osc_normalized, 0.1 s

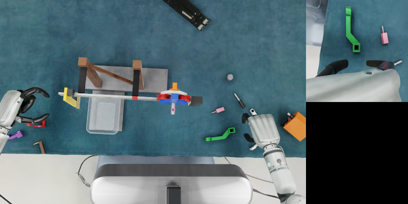R 326 -310 78, 4 33 -94, 99 14 10, 35, tips 1 101 113, -9 129 138, -14 82 80, -29 82 69, -48 84 66. L 375 330 251, 7 -93 -37, 98 -1 20, 47, tips -3 91 119, 13 129 139, 14 82 75, 29 81 63, 47 85 58. Camera 218 13 1135, 19 0 -98, 0 -100 0

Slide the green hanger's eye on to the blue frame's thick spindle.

[0.001, 0.033, -0.054, -0.022, 0.035, 0.006, 0.12, 0.000, 0.000, 0.000, 0.000, 0.000, 0.000, 0.000, 0.000, 0.000, 0.000, 0.000, 0.000, 0.000, 0.000, 0.000, -0.067, 0.036, -0.076, 0.161, -0.042, 0.033, -0.11, 0.000, 0.000, 0.000, 0.000, 0.000, 0.000, 0.000, 0.000, 0.000, 0.000, 0.000, 0.000, 0.000, 0.000, 0.000]
